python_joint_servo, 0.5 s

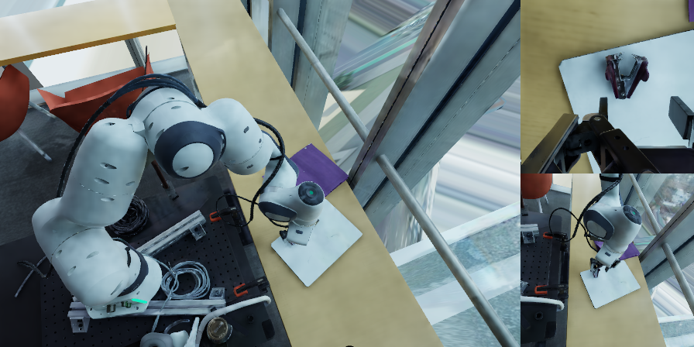R joints 25 43 -20 -123 43 159 50, 529 -3 75, 1 1 -100, 99 15 1, 60. Camera 290 -291 1107, 17 48 -86, 94 -33 0
arm.servo_j([0.438, 0.745, -0.356, -2.151, 0.753, 2.780, 0.874])
arm.gripper.move(0.060)

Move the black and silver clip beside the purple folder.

arm.servo_j([0.442, 0.745, -0.359, -2.169, 0.735, 2.777, 0.882])
